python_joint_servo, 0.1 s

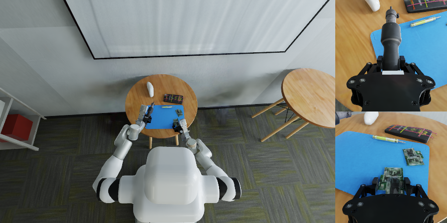R joints 1 22 -34 -96 23 20 -13, 465 -86 15, 81 31 -49, 35 -94 0, 46. L joints -8 25 24 -102 -31 47 11, 501 138 75, 70 -23 -67, -32 -95 0, 30. Camera -22 19 1220, 44 -2 -90, -1 -100 2
right.servo_j([0.011, 0.384, -0.592, -1.670, 0.401, 0.349, -0.230])
right.gripper.move(0.046)
left.servo_j([-0.138, 0.437, 0.423, -1.784, -0.544, 0.819, 0.186])
left.gripper.move(0.030)

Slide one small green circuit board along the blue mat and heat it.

right.servo_j([0.011, 0.388, -0.589, -1.670, 0.403, 0.356, -0.233])
right.gripper.move(0.029)
left.servo_j([-0.137, 0.437, 0.423, -1.785, -0.544, 0.819, 0.187])
left.gripper.move(0.017)
